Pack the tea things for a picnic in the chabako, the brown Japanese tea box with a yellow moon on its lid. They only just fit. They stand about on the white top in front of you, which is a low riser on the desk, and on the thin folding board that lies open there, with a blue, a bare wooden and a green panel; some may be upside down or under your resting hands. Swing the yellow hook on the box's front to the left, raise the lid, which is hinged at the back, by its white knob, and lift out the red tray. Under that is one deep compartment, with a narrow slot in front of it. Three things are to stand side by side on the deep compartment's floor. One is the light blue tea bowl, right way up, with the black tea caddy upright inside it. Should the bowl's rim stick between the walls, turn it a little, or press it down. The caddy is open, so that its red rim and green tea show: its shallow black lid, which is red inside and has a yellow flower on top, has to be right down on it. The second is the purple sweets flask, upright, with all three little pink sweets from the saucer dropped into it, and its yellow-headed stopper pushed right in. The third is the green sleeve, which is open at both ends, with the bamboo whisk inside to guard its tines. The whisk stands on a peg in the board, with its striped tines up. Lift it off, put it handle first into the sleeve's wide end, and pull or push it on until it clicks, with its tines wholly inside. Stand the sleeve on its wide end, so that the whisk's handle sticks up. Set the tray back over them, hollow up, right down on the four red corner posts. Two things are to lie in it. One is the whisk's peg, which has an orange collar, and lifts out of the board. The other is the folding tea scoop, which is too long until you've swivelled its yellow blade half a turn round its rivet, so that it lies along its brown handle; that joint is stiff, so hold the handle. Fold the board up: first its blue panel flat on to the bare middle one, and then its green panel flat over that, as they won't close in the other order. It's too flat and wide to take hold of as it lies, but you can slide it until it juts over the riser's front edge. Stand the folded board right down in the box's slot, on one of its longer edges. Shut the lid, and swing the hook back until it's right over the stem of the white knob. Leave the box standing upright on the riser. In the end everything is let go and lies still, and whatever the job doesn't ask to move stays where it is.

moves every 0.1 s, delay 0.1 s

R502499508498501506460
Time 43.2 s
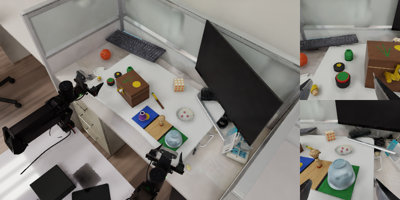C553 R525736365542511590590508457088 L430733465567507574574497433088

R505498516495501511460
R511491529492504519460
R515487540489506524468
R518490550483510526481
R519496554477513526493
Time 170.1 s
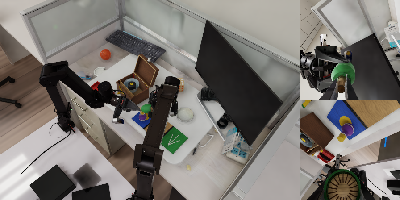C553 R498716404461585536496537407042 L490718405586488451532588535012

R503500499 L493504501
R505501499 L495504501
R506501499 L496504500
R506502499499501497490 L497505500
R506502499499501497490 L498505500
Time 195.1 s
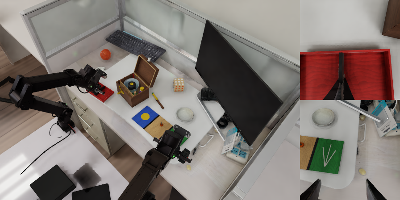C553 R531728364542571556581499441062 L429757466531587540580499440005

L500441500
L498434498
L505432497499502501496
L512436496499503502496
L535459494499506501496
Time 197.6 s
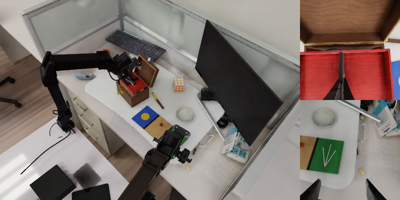C553 R531728364542571556581499441062 L477736465540586531562499422005

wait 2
L503502503504500498496
L506504506507501497496
L505505506506500498496
L504505503503500499496
L501505501
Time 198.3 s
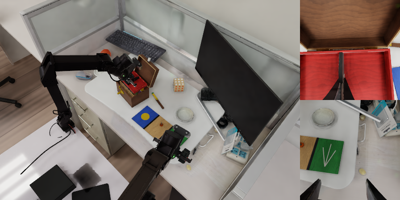C553 R531728364542571556581499441062 L478737467542583537562503422005

L500506500
L500506498
L500505497
L500504495
L499503495
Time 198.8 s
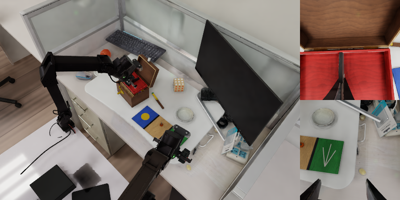C553 R531728364542571556581499441062 L478739466542583537562504421005

L499503496
L499504495
L498506496497500501496
L498507497495501502496
L498508497494501503496
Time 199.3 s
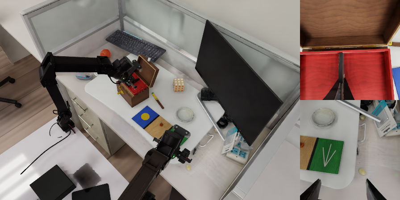C553 R531728364542571556581499441062 L478740465543582538562504422005

L498508497493501503496
L497507497494501503496
L497506497496501502496
L497506497497500502518
L498506497498500502518
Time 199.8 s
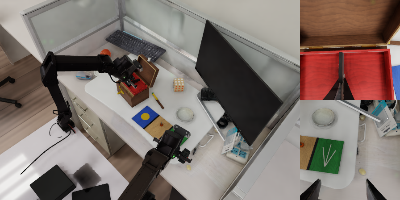C553 R531728364542571556581499441062 L478740465542584533561500421007

L498506497498500502512
L498505498
L498504498
L499502499
hold
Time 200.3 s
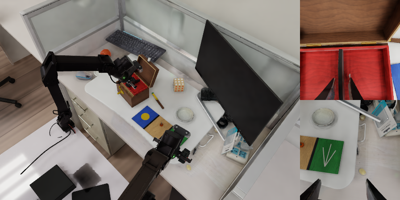C553 R531728364542571556581499441062 L478741465541585532561500421021

hold
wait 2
L501492499
L501484498500501500500
L510477487503509497500
L517475475505517495500
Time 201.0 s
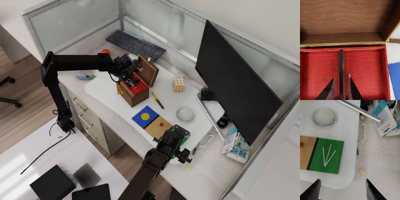C553 R531728364542571556581499441062 L478739464541586531560500420021

L527475462508526491500
L532475457511531489500
L536484452511534488500
L537491451510535489500
L536508452505534492500
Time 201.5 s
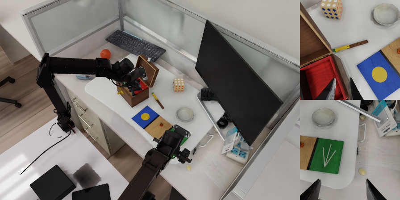C553 R531728364542571556581499441062 L491731445562576518522505403021

L535522453502534495500
L531535455499533498500
L530537456497532498500
L526532462496528497500
L523525466496524495500
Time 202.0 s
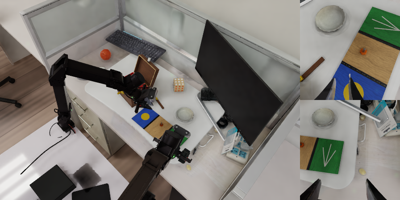C553 R531728364542571556581499441062 L505747424565574483472502404021

L519513475497517494500
L515507481498513495500
L509500490499507496500
L505496495499504497500
L503494497500502497500
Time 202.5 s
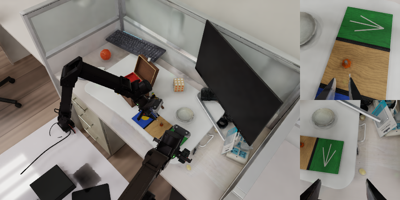C553 R531728364542571556581499441062 L510754416562572467453499411021

L503495497500502498500
L503496498
L502496498
L501498498
L501499498
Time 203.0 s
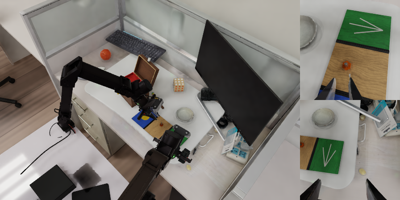C553 R531728364542571556581499441062 L511753416562571466452500412021

hold
hold
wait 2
L504504497
L508509494
L506507495
